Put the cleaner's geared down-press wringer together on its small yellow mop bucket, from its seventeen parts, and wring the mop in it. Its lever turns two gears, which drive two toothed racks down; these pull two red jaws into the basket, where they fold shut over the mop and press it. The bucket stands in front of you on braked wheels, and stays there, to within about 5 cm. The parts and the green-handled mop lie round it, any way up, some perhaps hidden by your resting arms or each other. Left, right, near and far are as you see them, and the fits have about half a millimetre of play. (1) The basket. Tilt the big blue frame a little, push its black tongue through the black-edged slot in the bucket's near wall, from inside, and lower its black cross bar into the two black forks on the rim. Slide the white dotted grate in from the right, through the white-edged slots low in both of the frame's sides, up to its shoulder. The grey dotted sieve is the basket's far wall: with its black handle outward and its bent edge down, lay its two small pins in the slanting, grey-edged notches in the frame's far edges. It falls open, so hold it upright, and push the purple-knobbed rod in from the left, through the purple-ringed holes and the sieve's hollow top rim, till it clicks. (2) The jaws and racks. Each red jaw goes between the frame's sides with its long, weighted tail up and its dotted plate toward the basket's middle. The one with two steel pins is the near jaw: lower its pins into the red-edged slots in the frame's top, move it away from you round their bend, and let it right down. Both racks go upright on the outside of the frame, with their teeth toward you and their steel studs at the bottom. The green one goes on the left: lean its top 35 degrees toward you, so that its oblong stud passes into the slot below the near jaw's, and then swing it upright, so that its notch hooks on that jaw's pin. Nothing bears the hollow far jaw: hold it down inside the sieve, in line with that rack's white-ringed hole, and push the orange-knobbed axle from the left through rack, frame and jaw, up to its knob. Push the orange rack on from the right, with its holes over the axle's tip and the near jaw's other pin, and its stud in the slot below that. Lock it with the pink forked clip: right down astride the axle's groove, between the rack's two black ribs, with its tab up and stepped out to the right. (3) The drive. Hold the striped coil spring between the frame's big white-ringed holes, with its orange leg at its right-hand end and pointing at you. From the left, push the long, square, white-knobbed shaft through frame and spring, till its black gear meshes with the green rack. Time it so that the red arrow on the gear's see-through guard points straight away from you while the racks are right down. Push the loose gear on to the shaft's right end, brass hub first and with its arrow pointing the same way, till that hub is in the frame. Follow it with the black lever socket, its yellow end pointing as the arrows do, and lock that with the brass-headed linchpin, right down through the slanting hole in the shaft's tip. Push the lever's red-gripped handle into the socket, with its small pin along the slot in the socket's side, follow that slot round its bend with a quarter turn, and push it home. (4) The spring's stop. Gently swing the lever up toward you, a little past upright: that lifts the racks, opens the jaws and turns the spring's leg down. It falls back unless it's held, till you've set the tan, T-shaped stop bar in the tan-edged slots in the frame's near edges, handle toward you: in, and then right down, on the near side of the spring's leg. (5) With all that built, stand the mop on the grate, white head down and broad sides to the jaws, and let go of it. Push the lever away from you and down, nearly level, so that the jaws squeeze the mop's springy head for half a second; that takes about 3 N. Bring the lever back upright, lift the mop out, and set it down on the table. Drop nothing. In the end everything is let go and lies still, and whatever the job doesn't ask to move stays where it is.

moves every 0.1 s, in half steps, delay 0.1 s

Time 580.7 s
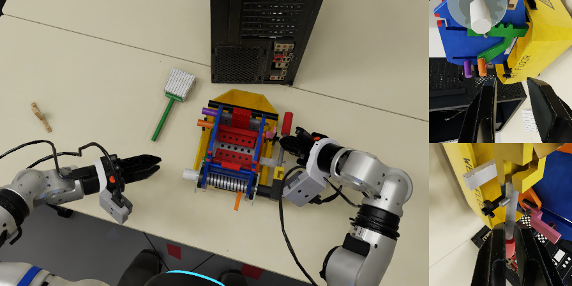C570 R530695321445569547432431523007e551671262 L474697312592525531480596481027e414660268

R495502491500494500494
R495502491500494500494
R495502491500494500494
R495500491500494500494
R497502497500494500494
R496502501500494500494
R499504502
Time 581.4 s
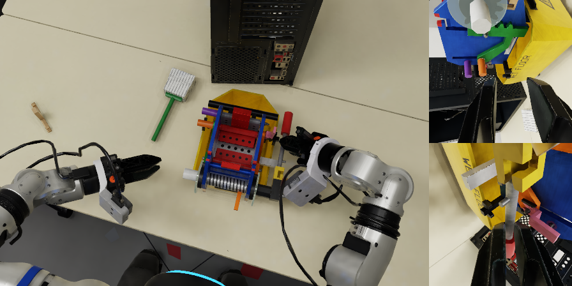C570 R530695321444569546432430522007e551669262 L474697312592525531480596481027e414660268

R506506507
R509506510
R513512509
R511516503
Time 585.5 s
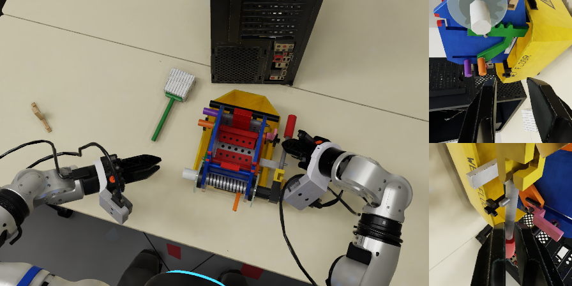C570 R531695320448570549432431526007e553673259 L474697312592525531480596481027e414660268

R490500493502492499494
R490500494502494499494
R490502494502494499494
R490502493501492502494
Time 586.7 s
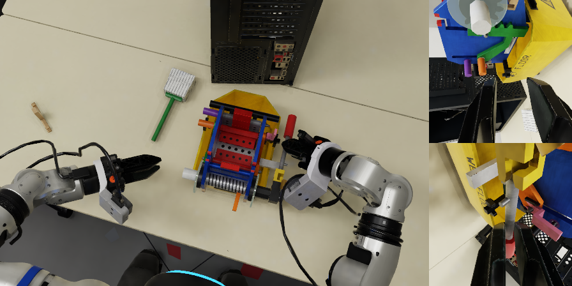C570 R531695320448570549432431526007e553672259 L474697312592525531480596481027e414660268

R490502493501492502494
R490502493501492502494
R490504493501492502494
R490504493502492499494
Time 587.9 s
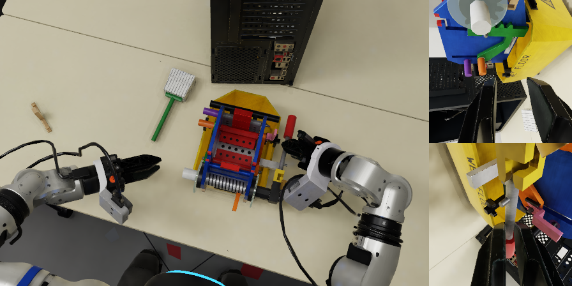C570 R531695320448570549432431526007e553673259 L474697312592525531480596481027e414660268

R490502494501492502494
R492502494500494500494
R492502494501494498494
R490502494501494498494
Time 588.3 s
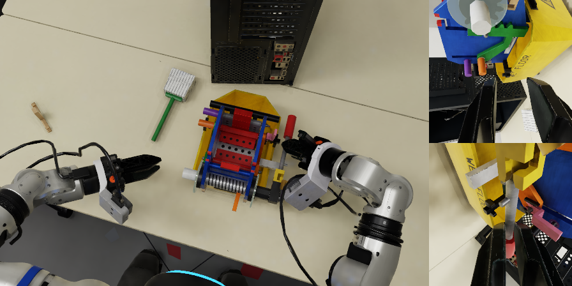C570 R531695320447570549433431526007e553672259 L474697312592525531480596481027e414660268

R492502494500494500494
R493502498501494502494
R494502502501494502494
R495504505500494500494
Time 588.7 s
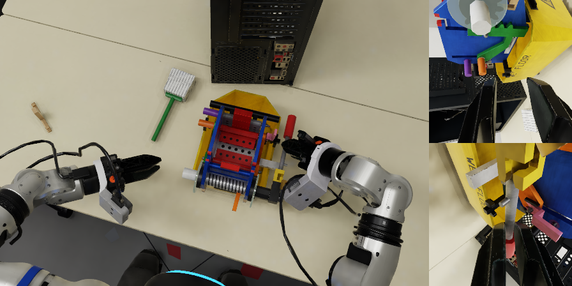C570 R531695320447570548432431525007e553672259 L474697312592525531480596481027e414660268

R496504509
R501504512
R506504513
R507506509
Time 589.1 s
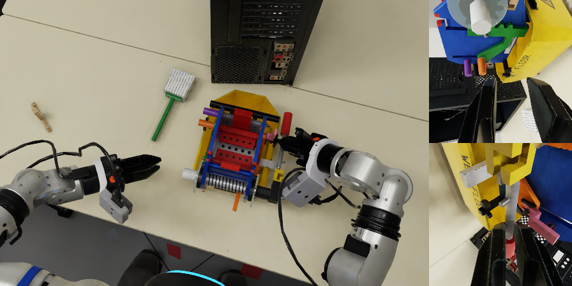C570 R530695321445569547432430523007e551670261 L474697312592525531480596481027e414660268

R505508503
R502504501
hold
hold
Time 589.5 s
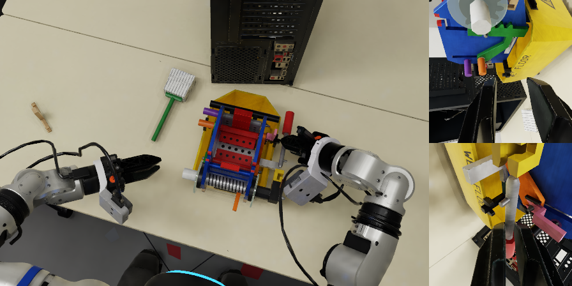C570 R531696322446570547432431524007e551669262 L474697312592525531480596481027e414660268

hold
hold
hold
R499500498
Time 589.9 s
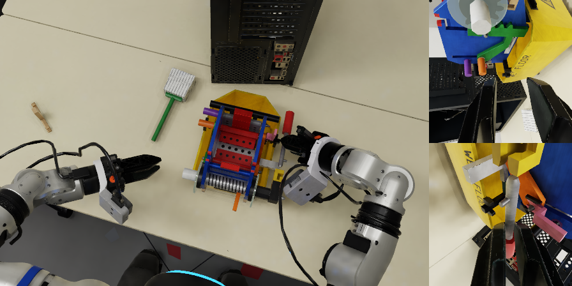C570 R531696322446570547432431524007e551669263 L474697312592525531480596481027e414660268

R499500496
R496496495502502501494
R499496496
R499492496
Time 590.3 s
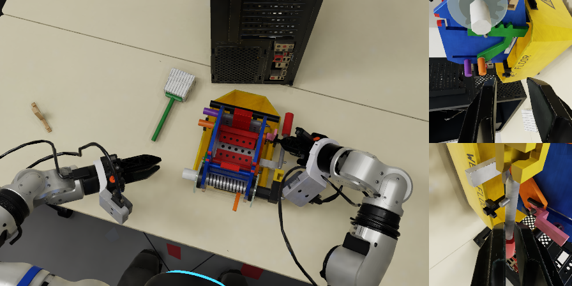C570 R530696321446570547431432524007e551670262 L474697312592525531480596481027e414660268

R501492498501504502494
R503496495
R503498495501504502494
R503500495
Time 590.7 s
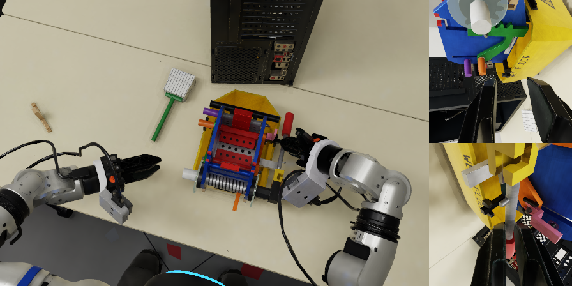C570 R530695321447569548432431524007e552672260 L474697312592525531480596481027e414660268

Re509498489
Re508494491
hold
hold
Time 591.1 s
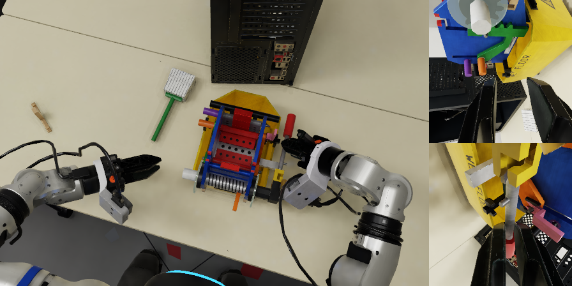C570 R531695321447569549432431525007e553672259 L474697312591525531480596481027e414660268

hold
hold
hold
hold
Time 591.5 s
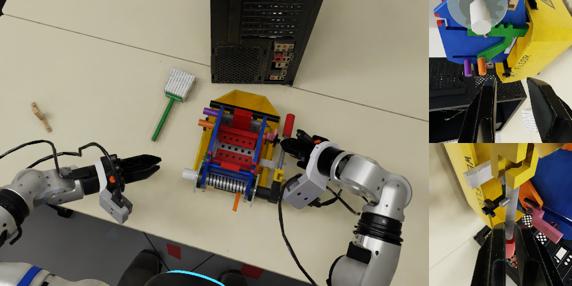C570 R531695320447569549432431525007e553672259 L474697312591525531480596481027e414660268

hold
R499500498
hold
R499500496
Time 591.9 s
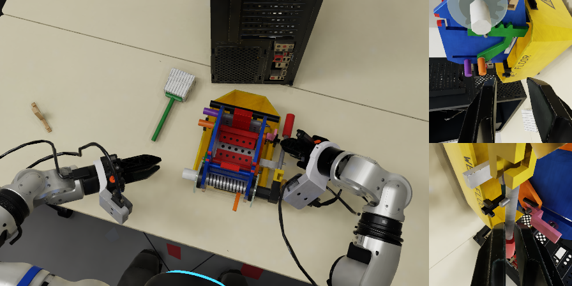C570 R530695320447569549433430525007e554672259 L474697312591525531480596481027e414660268

R501502496
R501502496
R501502496
R501502496
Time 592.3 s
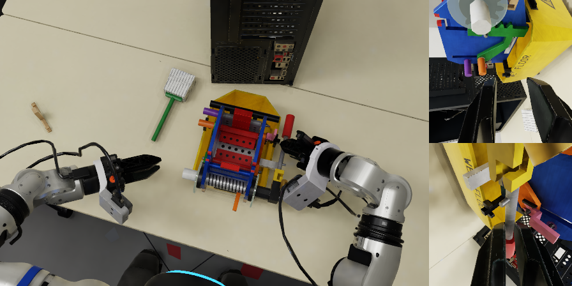C570 R530695320447569549433430525007e554672258 L474697312591525531480596481027e414660268

R501502496
hold
hold
hold
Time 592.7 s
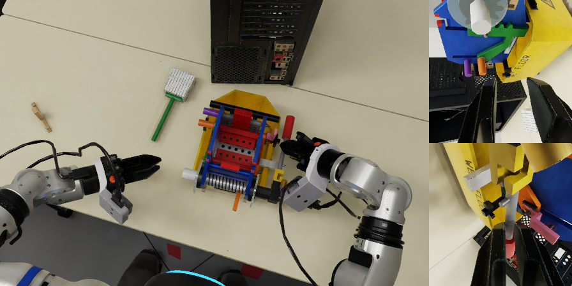C570 R530695319447569549433430525007e554673258 L474697312591525531480596481027e414660268

hold
hold
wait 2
R499500496
R498500494
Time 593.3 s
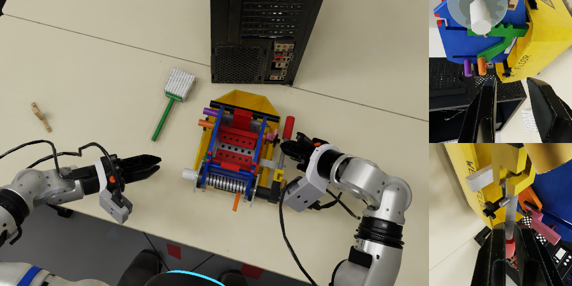C570 R530695319447569549432431525007e554673257 L474697312591525531480596481027e414660268

R496498495
R496498495
R496498495
R496498495
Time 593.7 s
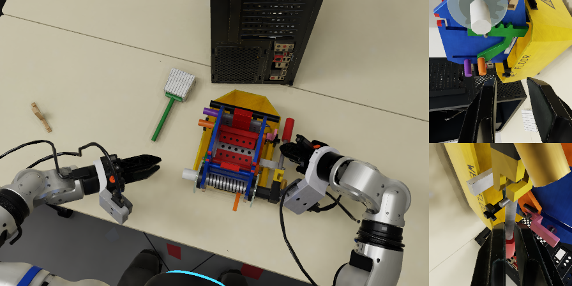C570 R530695318447569549432431525007e555673256 L474697312591525531480596481027e414660268

R496498495
R498498492
R498500494
hold
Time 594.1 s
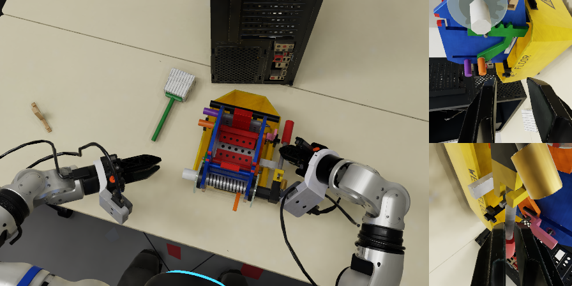C570 R530695317447569549432431525007e556674255 L474697312591525531480596481027e414660268

hold
hold
R499498498
R499498496
R496498495
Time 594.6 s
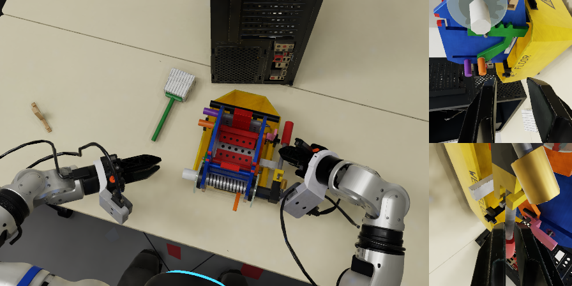C570 R530695317447569549432431525007e556674254 L474697312591525531480596481027e414660268

R496498495
R498498494
R498498494
R496498495
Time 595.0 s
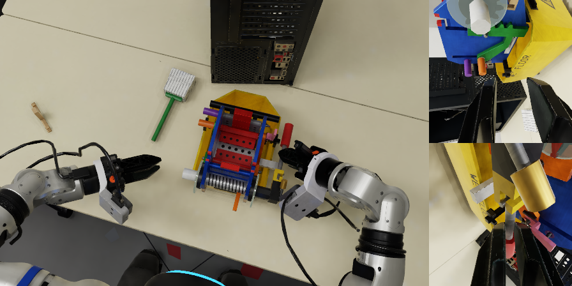C570 R529695316447569549432431525007e557675253 L474697312591525531480596481027e414660268

R498498492
R498498492
R496498493
R497498497
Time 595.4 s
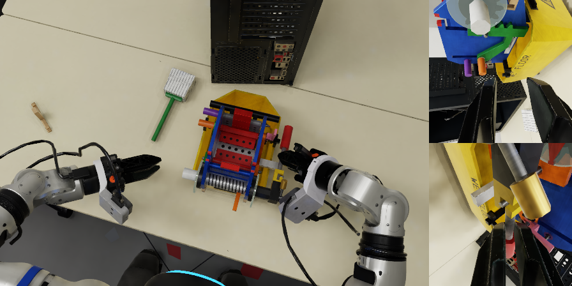C570 R529695314447569549433431525007e557675252 L474697312591525531480596481027e414660268

hold
hold
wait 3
R500500500495498489494
R500500500492498477494
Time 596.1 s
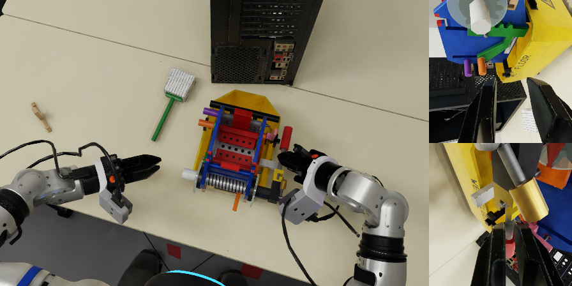C570 R529695314448570549432431525007e558675252 L474697312591525531480596481027e414660268

R500504500489496470494
R500506500487498470494
R500506500487498468494
R500506500487498468494
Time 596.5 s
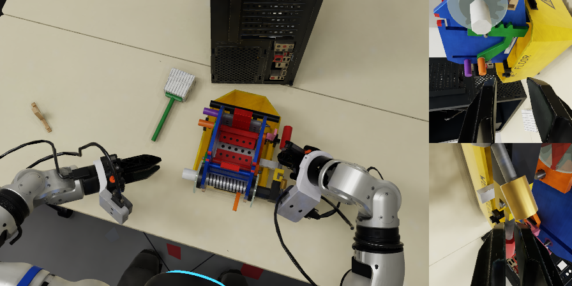C570 R529694314459580544421445527007e556671255 L474697312591525531480596481027e414660268

R502506499489496468494
R502506499491496467494
R502504499491498467494e492464515
R502504499491498467494e490460515
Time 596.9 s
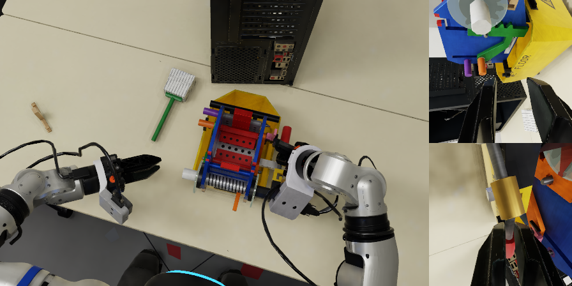C570 R529695314475589538411464527007e554668259 L474697312591525531480596481027e414660268

R502506499491498467494
R502508499489498468494
R502504499493500477494
R502504501497502490494e495486505
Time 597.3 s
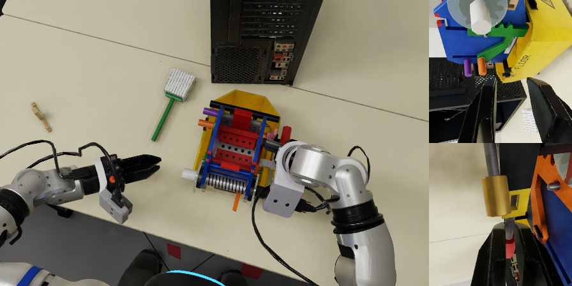C570 R529695314492594533405483526007e552662261 L474697312591525531480596481027e414660268

R502502501
hold
hold
hold
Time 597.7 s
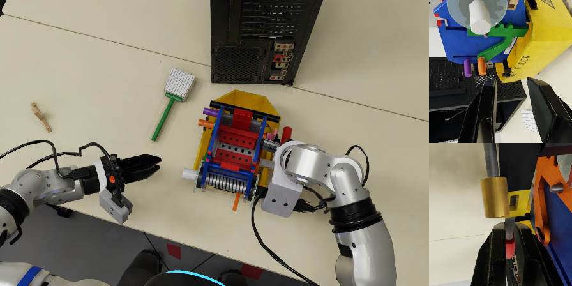C570 R529695314494595532405485527007e552661261 L474697312591525531480596481027e414660268

hold
R501500502499500498518
R501500502500500500518
R500500500500500500513
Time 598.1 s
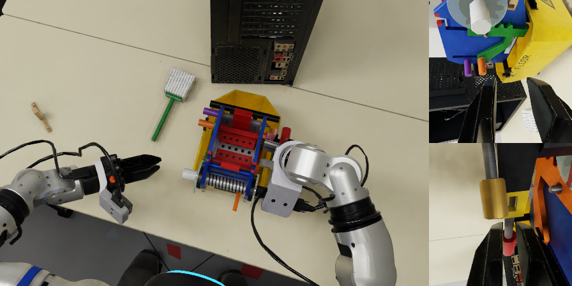C570 R529695314494595532405485526017e552661262 L474697312591525531480596481027e414660268

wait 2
R504500501
hold
R503490497
R502482493
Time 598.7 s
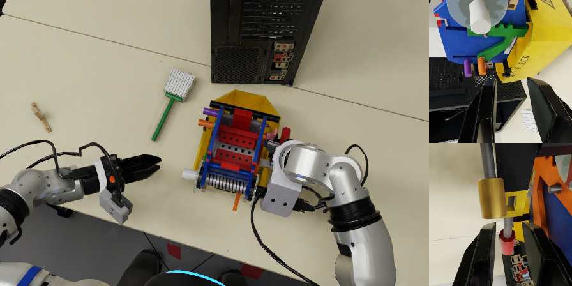C570 R529695314494595532405485526023e552660261 L474697312591525531480596481027e414660268

R500458485
R498440480e504452486
R498448480502502516494e515458473
R500472479504504530494
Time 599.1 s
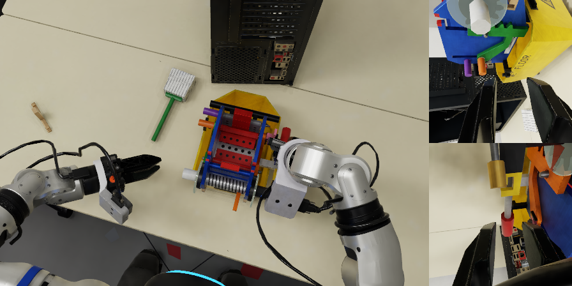C570 R530687312494594534405484527023e553656259 L474697312591525531480596481027e414660268

R496492485508504541500
R491490490511504545500
R490486494514504544500
R493486496514504544500
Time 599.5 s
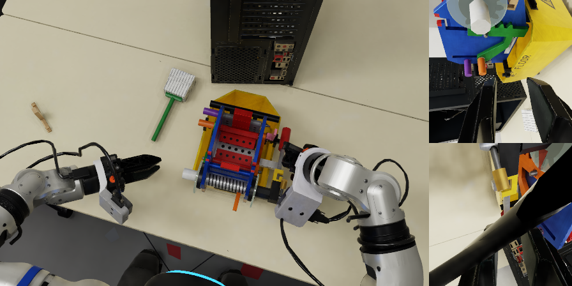C570 R531685309475589538412463531018e558656253 L474697312591525531480596481027e414660268

R493488496514504544500
R493488498516504543500
R493488498517506545500
R497490497516506543500
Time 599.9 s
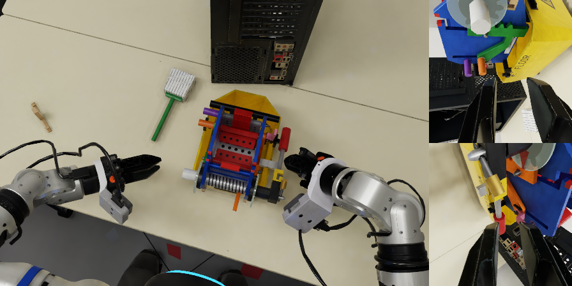C570 R531684308455576546427439531018e562659246 L474697312591525531480596481027e414660268

R499492498516506541500
R499492498518506541500
R500494500518508541500
R502496499518508541500
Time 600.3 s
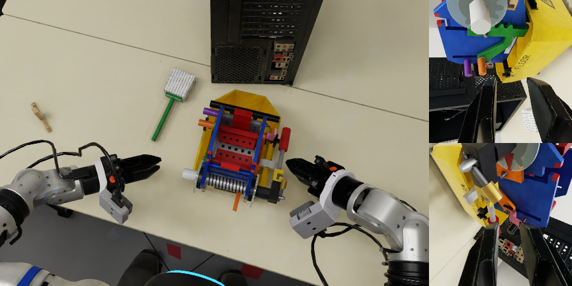C570 R531685307440559554448420529018e564663240 L474697312591525531480596481027e414660268

R502498499518508541500
R506500500518508541500
R506500500518508541500
R506502500516508541500
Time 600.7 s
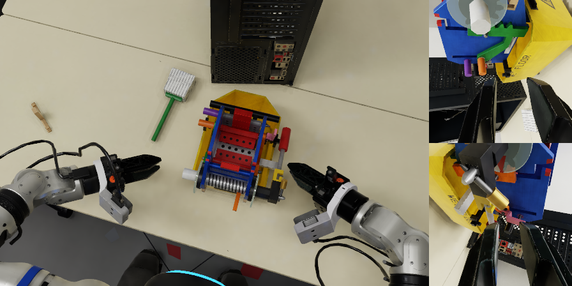C570 R532686307431537562472407524018e565668236 L474697312591525531480596481027e414660268

R506506500516508541500
R507508502516510541500
R509512502514510542500
R509514502514510542500
